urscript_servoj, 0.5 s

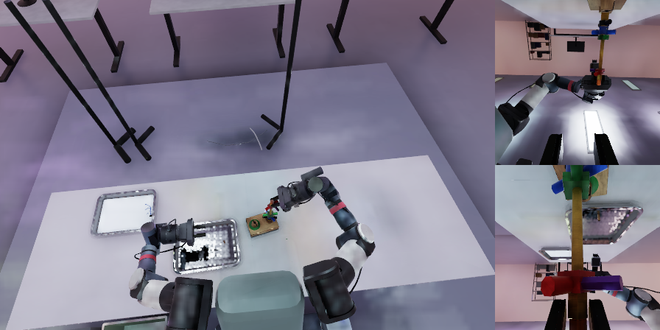R joints -52 -53 19 -85 -106 77 22, 403 -116 273, -2 80 -60, -100 -2 1, 17. L joints -31 51 -12 -58 141 96 22, 314 217 232, 1 -100 -2, 100 1 -2, 24. Camera -94 23 1422, 53 -3 -85, -9 -100 -2
servoj([-0.9145, -0.9291, 0.3247, -1.4792, -1.8550, 1.3384, 0.3773]) # right
rq_move(160) # right
servoj([-0.5438, 0.8833, -0.2148, -1.0087, 2.4563, 1.6688, 0.3798]) # left
rq_move(121) # left

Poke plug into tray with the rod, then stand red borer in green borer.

servoj([-0.8708, -0.8111, 0.3829, -1.2865, -1.8021, 1.2892, 0.1670]) # right
rq_move(255) # right
rq_move(119) # left
